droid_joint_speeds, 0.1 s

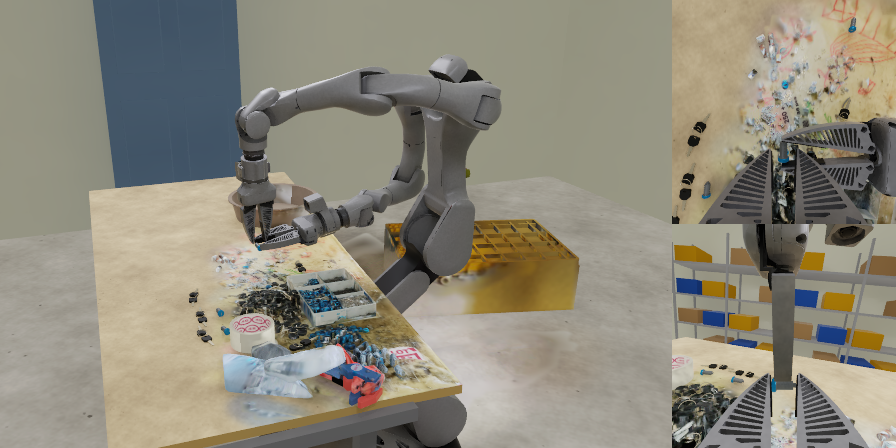R joints -96 -16 -38 -117 3 -17 -30, 567 3 126, 98 16 -13, 18 -98 11, 32. L joints -22 3 124 -55 -61 48 -63, 579 9 148, -4 -12 -99, -98 -18 6, 29. Camera 960 1686 808, -32 -88 -34, -94 34 0

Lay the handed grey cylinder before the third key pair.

[0.00, 0.00, 0.00, 0.00, 0.00, 0.00, 0.00, 0.79, 0.06, 0.01, -0.01, -0.02, 0.00, -0.01, 0.07, 0.75]
